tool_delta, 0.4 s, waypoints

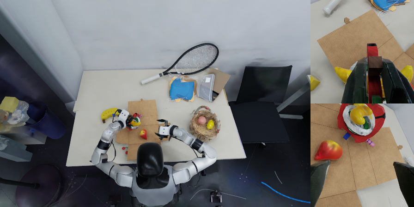R 2 1010 418, -81 42 41, 17 -50 85, 75. L -158 993 485, 51 50 70, 81 0 -58, 14. Camera 1174, -1 86 50, 100 1 0

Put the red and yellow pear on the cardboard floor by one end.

R485464548500475551505 L500500500500500500486
